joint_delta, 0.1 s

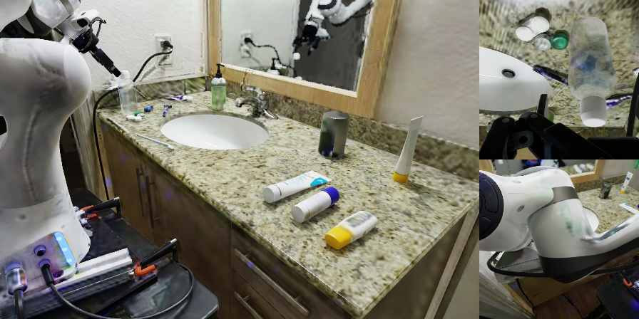R joints 55 23 6 -100 -44 121 98, 442 522 155, 55 -20 -81, 27 96 -5, 88. Camera -98 -579 373, 66 61 -43, 68 -73 2

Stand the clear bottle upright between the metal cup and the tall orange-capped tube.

R503504497493481509528500
